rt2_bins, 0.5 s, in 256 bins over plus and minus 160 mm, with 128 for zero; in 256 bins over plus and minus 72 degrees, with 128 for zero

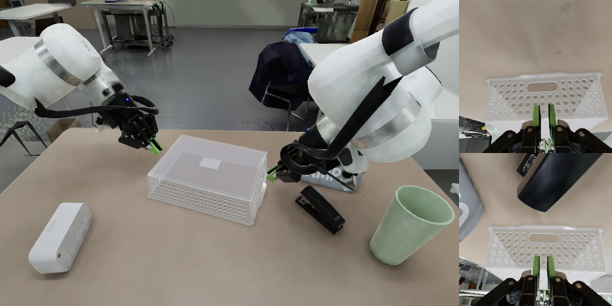R 445 -103 80, 18 55 -82, -95 31 0, 9. L 545 208 79, -17 -55 -82, 95 -30 1, 10. Camera 20 10 484, 78 -1 -62, 0 -100 2

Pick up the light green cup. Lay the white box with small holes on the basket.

0 126 120 171 128 128 128 226 130 136 171 128 128 128 225
